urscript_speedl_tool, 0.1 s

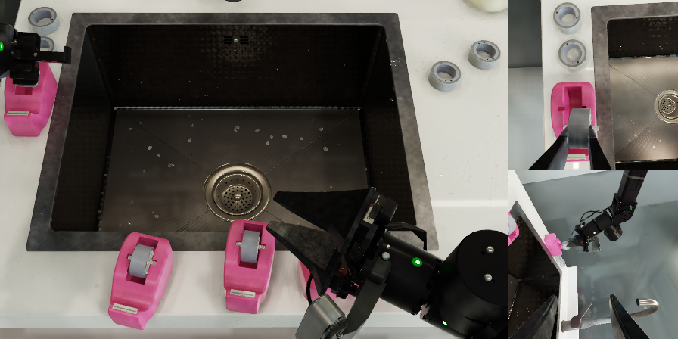R 35 519 259, -88 -5 47, 11 -99 9, 51. L -288 597 501, 3 87 49, 100 0 -6, 18. Camera 686, 1 86 51, 100 -1 0

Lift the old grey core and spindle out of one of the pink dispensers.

speedl(in_tool([0.000, 0.000, 0.000, 0.00, 0.00, 0.00]), a=5) # right
rq_move(110) # right
speedl(in_tool([-0.072, 0.220, -0.131, -0.41, 0.46, 0.55]), a=5) # left
rq_move(245) # left
